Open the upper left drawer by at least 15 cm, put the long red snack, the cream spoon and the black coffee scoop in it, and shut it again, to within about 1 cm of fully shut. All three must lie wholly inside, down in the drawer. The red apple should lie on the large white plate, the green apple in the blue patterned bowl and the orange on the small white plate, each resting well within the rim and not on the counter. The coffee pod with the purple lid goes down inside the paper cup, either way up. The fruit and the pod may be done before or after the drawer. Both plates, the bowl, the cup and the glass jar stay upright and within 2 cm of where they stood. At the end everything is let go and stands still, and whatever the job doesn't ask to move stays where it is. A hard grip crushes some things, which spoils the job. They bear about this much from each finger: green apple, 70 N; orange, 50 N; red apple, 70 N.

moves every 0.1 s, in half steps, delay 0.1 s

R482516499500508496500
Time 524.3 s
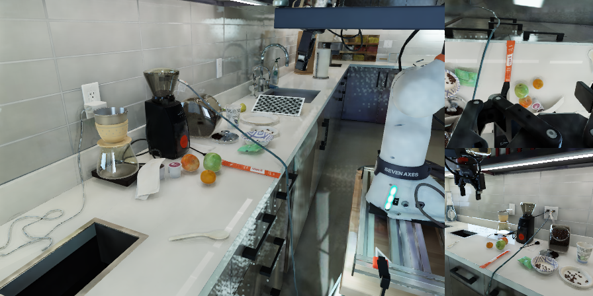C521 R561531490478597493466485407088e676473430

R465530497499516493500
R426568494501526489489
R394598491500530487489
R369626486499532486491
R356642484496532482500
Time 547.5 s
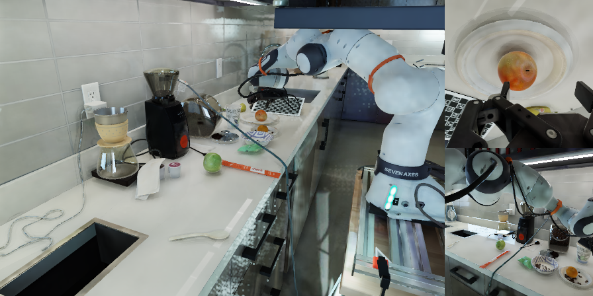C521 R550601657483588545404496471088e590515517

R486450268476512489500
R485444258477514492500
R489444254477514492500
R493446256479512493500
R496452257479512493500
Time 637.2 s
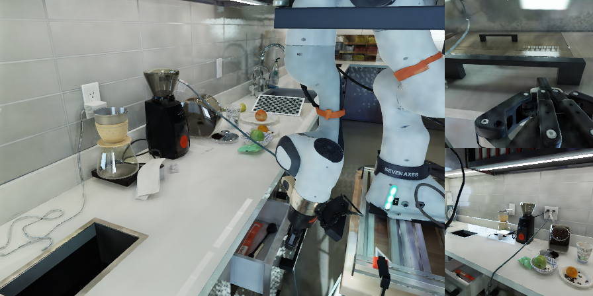C521 R547647432485596525455516412001e573477439

R405506551512502516500
R407504550513502514500
R415504548511502513500
R423502542511502513500
R440502536509500509500
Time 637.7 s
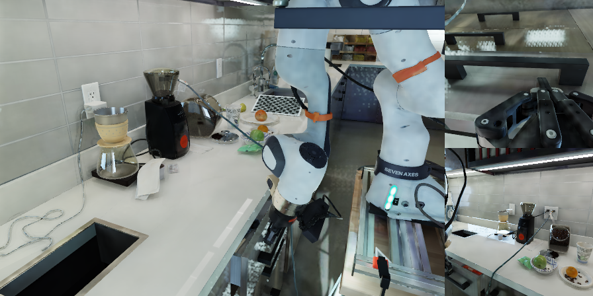C521 R534647438478592532452518414001e570480439

R452502531506500506500
R458500527
R463500526
R464500524
R466500525
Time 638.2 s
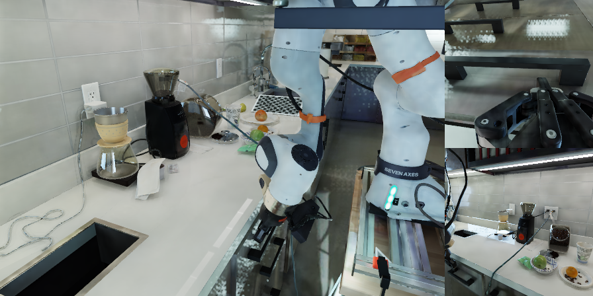C521 R528647441476591533451518415001e569481440

R467498523
R467498523
R470498522
R471498521
R473498520
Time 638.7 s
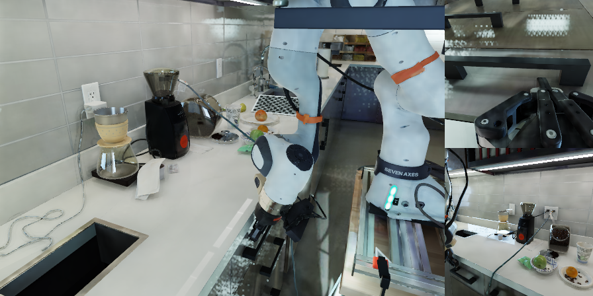C521 R525648442475591534451518415001e568482440

R473498520
R473498520
R473498520
R473498520
R473496520
R473496520
R473496520
R473496520
R492480507497500496500
R509464496493500492500
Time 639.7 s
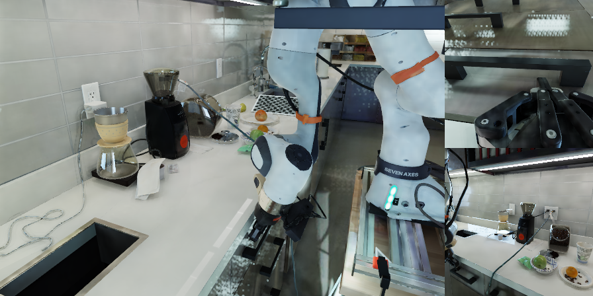C521 R525648442476591533452518414001e569481441

R537430477486500483500
R564394457481498476500
R565366460479496475540
R553366474481496481540
R543342484479494480540
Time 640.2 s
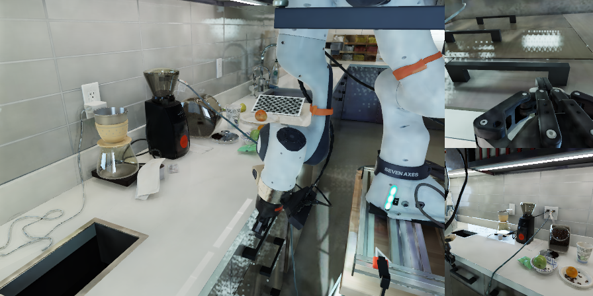C521 R530636435488596524453515413012e578473443

R536330492478494477540
R535318494476492473540e715404502
R535326498479492475540e706420488
R538336498481492476540e696436482
R541368495483492482540e662452485
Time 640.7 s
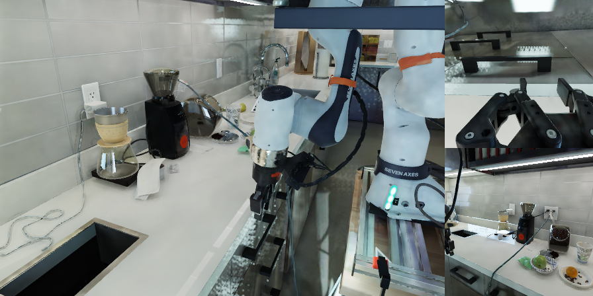C521 R530614432499599513454511412056e599461446

R539402498487492486532e625468488
R536444508495492493523
R534476514498494495515
R532494513498496495506
R528498511498498495500
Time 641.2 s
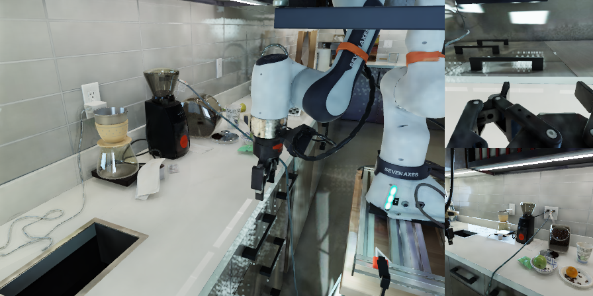C521 R532603431501600508457508410088e613456445

R522496510
R520494509
R519492508
R519492508
R519492508
R518492509
R518492509
R518492509
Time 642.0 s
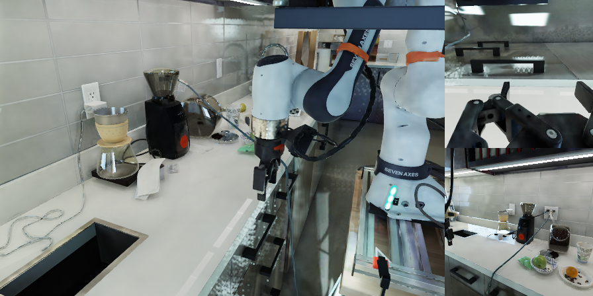C521 R533603431502600508457508410088e613456445

R516492509
R515492506
R515492506
R515492506
R514494508
R514494508
R514494508
R514492508
R514492508
R512492507
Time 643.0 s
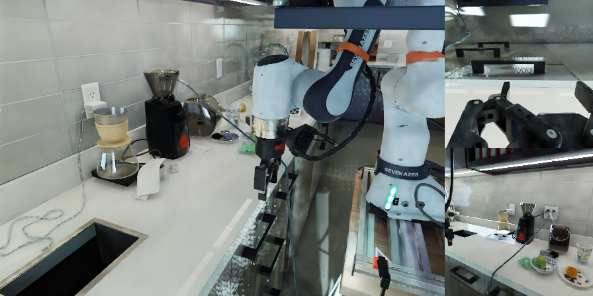C521 R533603431503600507457508410088e614456445

R511494506
R510494503
R507496504
R505496503
R505498503
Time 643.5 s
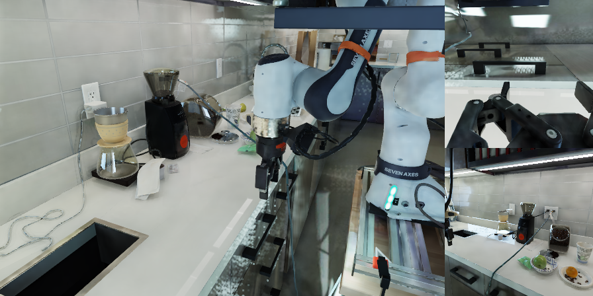C521 R534602432503600508457508410088e615456444

R505498503
R505498503
R505498503
R504498502
R504496502
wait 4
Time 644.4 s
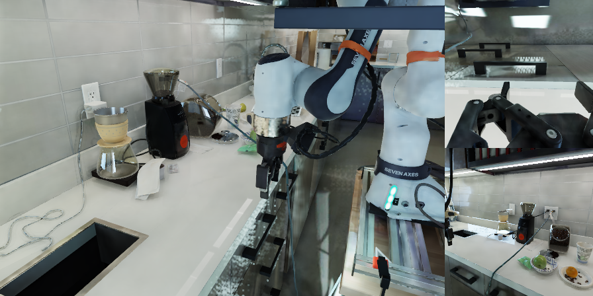C521 R534602432503600508457508410088e616456444

hold
hold
hold
hold
hold
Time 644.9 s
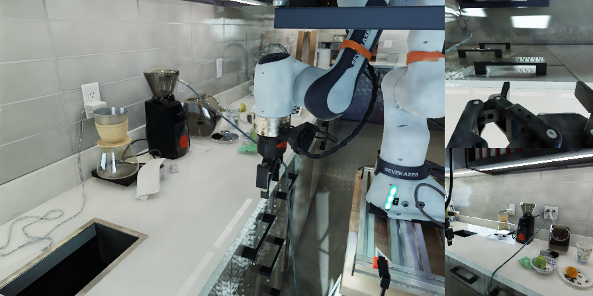C521 R535602432503600508457508410088e616456444

done
